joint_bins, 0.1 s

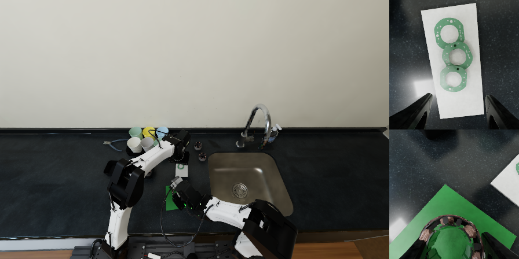R joints 52 83 32 6 5 3, 233 25 61, 50 50 -71, 72 -69 2, 46. L joints -31 123 101 -54 -2 -20, 403 11 72, 21 -9 -97, -21 -98 5, 54. Camera -42 -38 849, 66 -3 -75, -2 -100 2

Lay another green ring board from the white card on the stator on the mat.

128 128 126 130 128 128 66 128 129 127 128 128 128 144
